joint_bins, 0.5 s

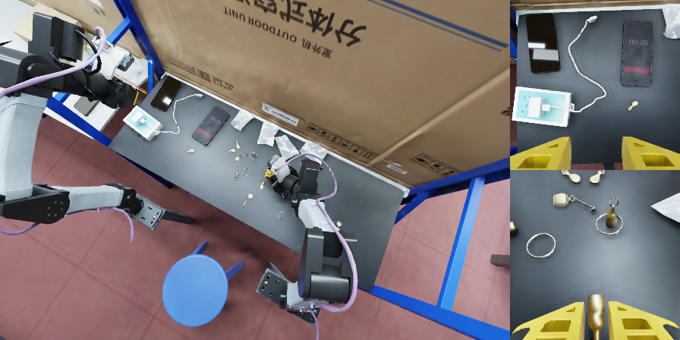R joints 21 109 49 10 -42 -38, 339 -62 41, 20 80 -57, 97 -25 -1, 10. L joints 12 77 99 -83 7 12, 275 350 322, 49 -2 -87, -3 -100 0, 26. Camera 108 -114 847, 25 12 -96, 47 -88 1

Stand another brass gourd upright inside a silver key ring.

135 121 167 22 163 76 18 128 128 128 128 128 128 71
